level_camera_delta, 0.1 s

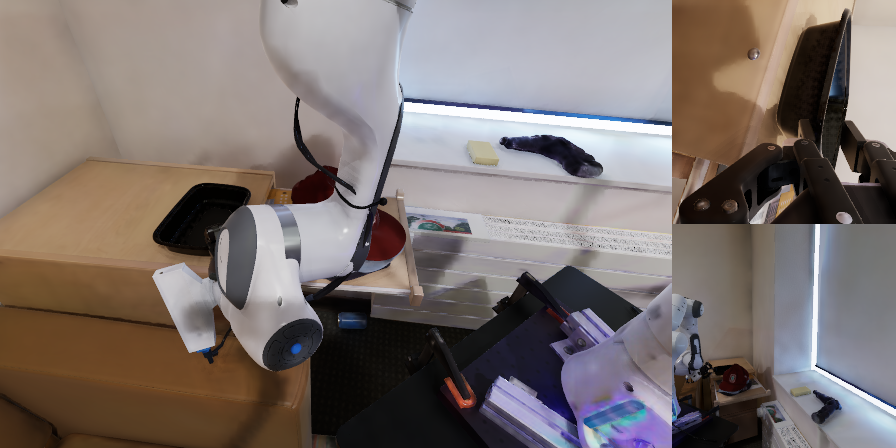R -207 438 450, -53 35 77, -21 -94 28, 28. Camera 489, 4 63 77, 100 -6 0

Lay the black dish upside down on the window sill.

R498506504499501500501
